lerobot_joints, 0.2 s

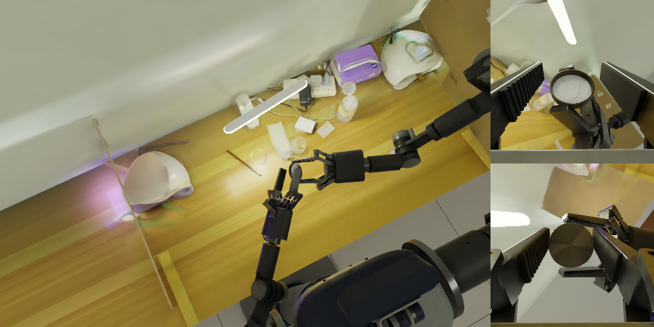R joints -5 61 -51 -104 88 -53 143, 384 -69 255, 33 94 3, -87 32 -39, 50. L joints 100 98 -37 -105 66 11 -110, 390 -52 272, 76 -64 13, -42 -33 85, 65. Camera 133 202 1429, 27 -12 -95, -43 -90 -1
{"right_j1.pos": -5.5, "right_j2.pos": 60.7, "right_j3.pos": -50.8, "right_j4.pos": -103.5, "right_j5.pos": 87.6, "right_j6.pos": -53.3, "right_j7.pos": 143.1, "right_grip.pos": 67, "left_j1.pos": 100.2, "left_j2.pos": 97.7, "left_j3.pos": -37.0, "left_j4.pos": -104.7, "left_j5.pos": 65.7, "left_j6.pos": 10.8, "left_j7.pos": -109.6, "left_grip.pos": 87}

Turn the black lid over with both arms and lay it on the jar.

{"right_j1.pos": -5.4, "right_j2.pos": 60.8, "right_j3.pos": -50.9, "right_j4.pos": -103.5, "right_j5.pos": 87.6, "right_j6.pos": -53.4, "right_j7.pos": 143.1, "right_grip.pos": 57, "left_j1.pos": 101.6, "left_j2.pos": 98.8, "left_j3.pos": -38.4, "left_j4.pos": -104.8, "left_j5.pos": 67.4, "left_j6.pos": 8.8, "left_j7.pos": -109.8, "left_grip.pos": 89}
